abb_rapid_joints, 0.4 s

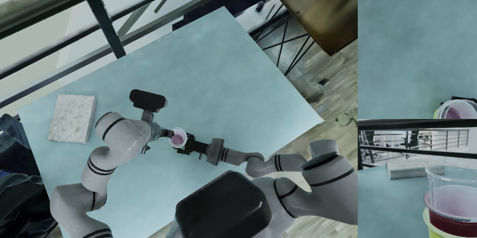R joints -7 97 -157 -86 -124 25 144, 282 -56 31, 72 60 -35, 64 -77 1, 56. L joints -73 -106 96 90 119 110 -204, 318 -18 202, 9 -29 -95, -75 -65 13, 24. Camera 167 14 855, 24 -14 -96, -52 -86 0
T_ROB_R: MoveAbsJ [-7.3,97.5,-156.9,-86.2,-124.0,25.4,144.0], vmax, fine, tool0;
T_ROB_R: g_MoveTo 56.3;
T_ROB_L: MoveAbsJ [-73.2,-105.8,95.8,90.0,118.7,110.1,-204.1], vmax, fine, tool0;
T_ROB_L: g_MoveTo 24.2;

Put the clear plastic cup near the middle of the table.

T_ROB_R: MoveAbsJ [-6.9,97.8,-157.3,-85.2,-124.2,26.1,144.6], vmax, fine, tool0;
T_ROB_R: g_MoveTo 52.6;
T_ROB_L: MoveAbsJ [-75.9,-105.2,97.9,87.2,116.1,108.3,-205.0], vmax, fine, tool0;
T_ROB_L: g_MoveTo 23.8;
